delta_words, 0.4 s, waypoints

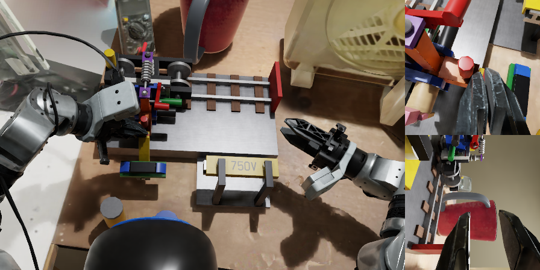R 196 574 324, -86 1 51, 0 -100 1, 25. L -52 608 322, 75 64 19, 25 -1 -97, 0. Camera 716, 8 88 47, 100 -9 0

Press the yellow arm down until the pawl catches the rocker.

R right 0 tipaway 0 open 1 L down 12 near 1 tipaway 0
